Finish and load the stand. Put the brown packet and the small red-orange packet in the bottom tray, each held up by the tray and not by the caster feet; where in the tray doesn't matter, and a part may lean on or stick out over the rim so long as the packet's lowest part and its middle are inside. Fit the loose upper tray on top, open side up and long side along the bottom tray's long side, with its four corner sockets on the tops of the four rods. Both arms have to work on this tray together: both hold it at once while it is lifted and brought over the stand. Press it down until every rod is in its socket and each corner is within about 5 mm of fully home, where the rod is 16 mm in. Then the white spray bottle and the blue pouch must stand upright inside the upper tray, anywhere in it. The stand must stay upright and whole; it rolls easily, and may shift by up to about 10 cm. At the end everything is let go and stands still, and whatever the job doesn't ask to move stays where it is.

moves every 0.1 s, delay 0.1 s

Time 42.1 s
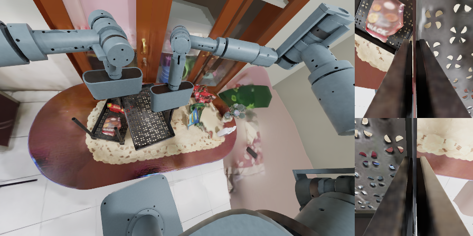C560 R522625306512596474592499540002e598537333 L472626317501600499592500540002e403547264 E473568

R456480503501517500499 L467480533500517500499
R453488502500517501498 L466488531500517500499
R450494502500516501498 L465494529501517500499
R449499502500516500498 L464499528500516500499
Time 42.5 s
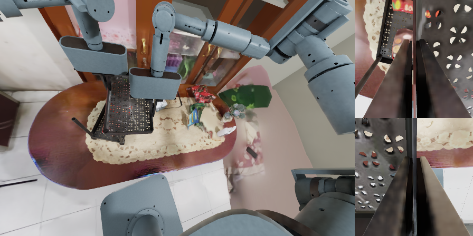C560 R500617308504596472599500511002e584534332 L456617333500600500599500511002e403542264 E473568

R447504502500516500498 L464504527500516500499
R456509502500512500498e464502490 L470509521500512500499
R464512501500509500498e469503491 L476512515500509500499
R477512502500505500498 L484513509500505500499
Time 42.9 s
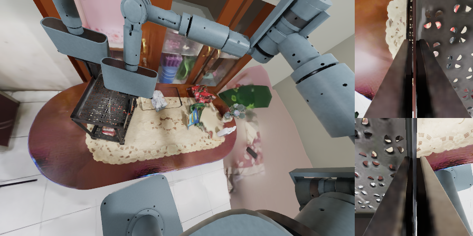C560 R481618309497596472600500491002e570536329 L442618343500600500600500491002e405542264 E473568

R486512501 L489513505
R494507500 L495507502
R499501500 Le500496500
R500500500 Le500495500
